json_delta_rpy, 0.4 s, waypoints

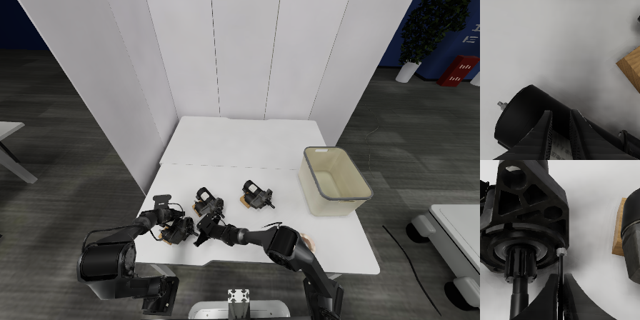R 258 208 59, 34 72 -61, 86 -50 -10, 3. L 300 350 95, 49 7 -87, 14 -99 0, 13. Camera -99 9 913, 69 3 -72, 5 -100 2

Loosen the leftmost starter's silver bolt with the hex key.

{"right": {"position": {"x": 4.6, "y": -0.5, "z": 3.7}, "rotation": {"roll": -12.4, "pitch": -18.6, "yaw": 16.6}, "grip": 0.00}, "left": {"position": {"x": -7.7, "y": -1.5, "z": -6.8}, "rotation": {"roll": -0.4, "pitch": 2.0, "yaw": 0.0}, "grip": 0.12}}
